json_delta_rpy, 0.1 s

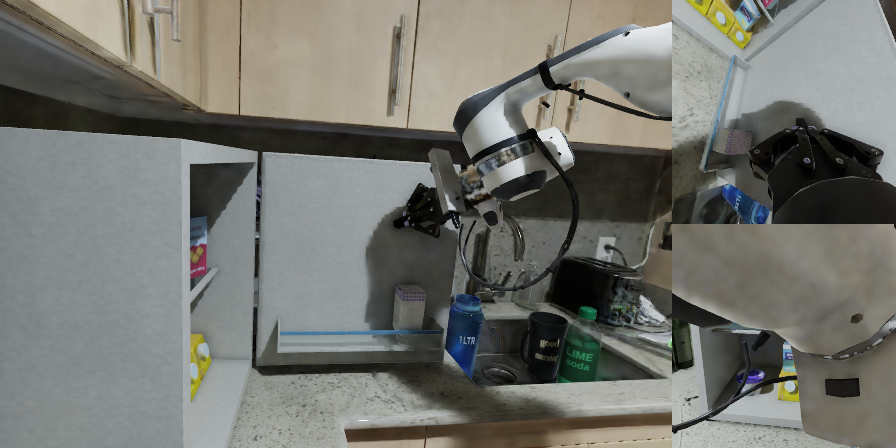R 574 -217 364, 85 4 -52, 49 -37 79, 1. Camera 164 495 489, 63 -76 -17, -76 -65 6

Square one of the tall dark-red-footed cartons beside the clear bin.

{"arm": {"position": {"x": -1.1, "y": 7.8, "z": -1.8}, "rotation": {"roll": 2.5, "pitch": 0.6, "yaw": 0.5}, "grip": 0.19}}
